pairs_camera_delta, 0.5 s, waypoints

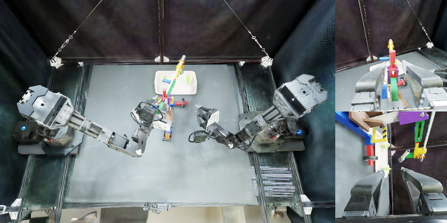R 132 -10 941, -60 -60 53, 1 -67 -74, 28. L -26 -47 812, 36 -82 44, 93 33 -16, 30. Camera 974, 2 -41 -91

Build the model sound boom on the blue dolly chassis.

R: position x=+4 y=-2 z=+4 rotation rx=+0.5 ry=+0.6 rz=+0.4 grip=+1 | L: rotation rx=+0.0 ry=-0.1 rz=+0.0 grip=+1
